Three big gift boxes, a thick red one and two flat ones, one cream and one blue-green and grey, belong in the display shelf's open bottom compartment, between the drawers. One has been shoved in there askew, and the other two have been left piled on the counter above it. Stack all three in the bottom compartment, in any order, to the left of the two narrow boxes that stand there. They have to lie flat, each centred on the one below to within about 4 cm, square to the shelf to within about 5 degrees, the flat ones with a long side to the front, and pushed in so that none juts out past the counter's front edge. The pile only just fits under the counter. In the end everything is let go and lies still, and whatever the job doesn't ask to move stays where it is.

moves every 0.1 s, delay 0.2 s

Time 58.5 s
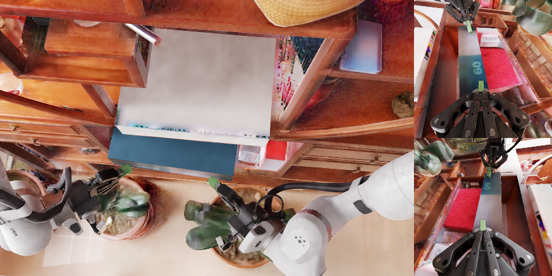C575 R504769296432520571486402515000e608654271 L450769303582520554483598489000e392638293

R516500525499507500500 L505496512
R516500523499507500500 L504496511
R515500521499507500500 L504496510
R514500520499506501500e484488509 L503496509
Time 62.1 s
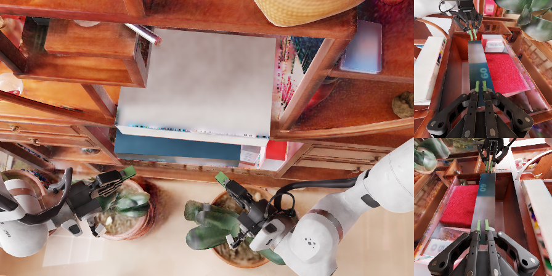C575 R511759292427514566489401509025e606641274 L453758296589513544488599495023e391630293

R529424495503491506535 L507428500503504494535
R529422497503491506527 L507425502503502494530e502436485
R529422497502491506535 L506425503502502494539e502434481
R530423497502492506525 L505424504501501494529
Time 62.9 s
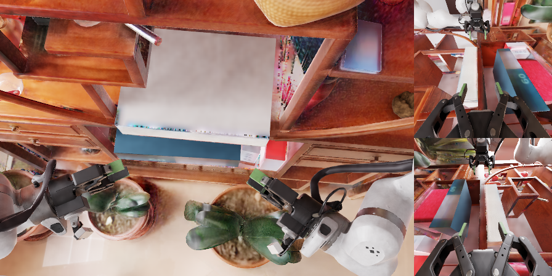C575 R525722291419500559500400500091e611608265 L457722296592501539498600502085e393603286

R503481527 L503481534499496498500
R500489529 L502491536498495498500
R500495525 L501497530497496499500
R500499525498501500500 L500501528497496499500
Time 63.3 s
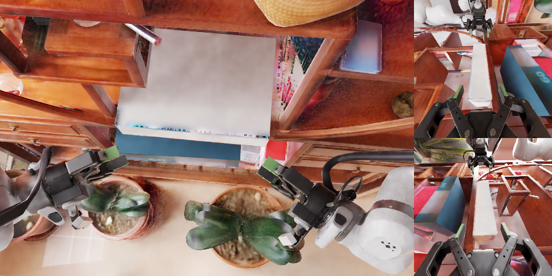C575 R527714297419498559501400499091e610598262 L459713302591498540501600503090e395594283

R501502524 L500504527497496500500e498500500
R500502523 L500505526498497500500
R500503520 L500504525498497500500
R500503519 L497504524498496500500
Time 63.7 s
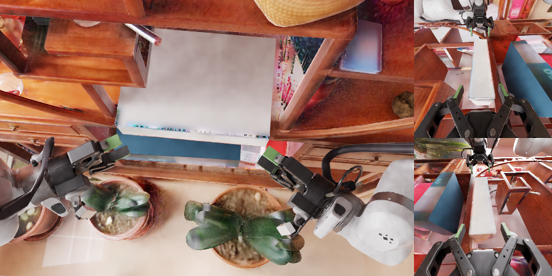C575 R528713302420498560502400499091e609598262 L460713306591498541501600503090e396593282

R500504518498499499500 L496504523497496500500
R500504518498500498500 L496504523497496500500
R499505518498500498500 L496504523497496500500
R499505515497499498500 L496503520498496500500
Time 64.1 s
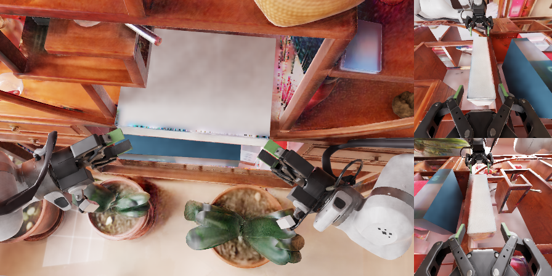C575 R528713305421497561502400498091e609598262 L461713309591498542501600503090e396593282

R498505512497499498500 L497503517498497500500
R499505510497498498500 L496503515497497500500
R499505509497498498500 L496504514497497500500
R499505508498498498500 L496503514497497500500
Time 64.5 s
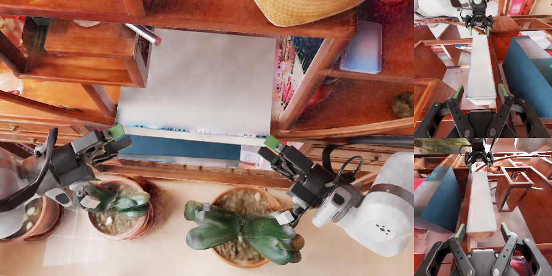C575 R528713306422497562502400498091e608598262 L461713311590498543501600503090e396593282

R499505508498498498500 L496503513498497500500
R499504507 L497502511
R499502505 L498502507
R499500503 L499501504
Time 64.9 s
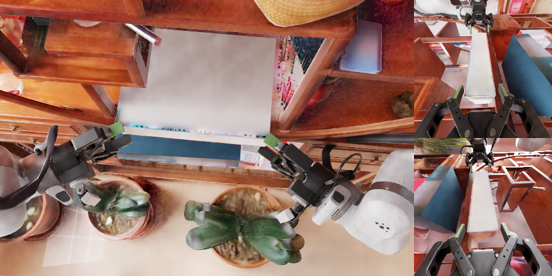C575 R528714308421499561501400500091e608597262 L461714314590499545500600502090e396593282

hold
hold
hold
R501500498
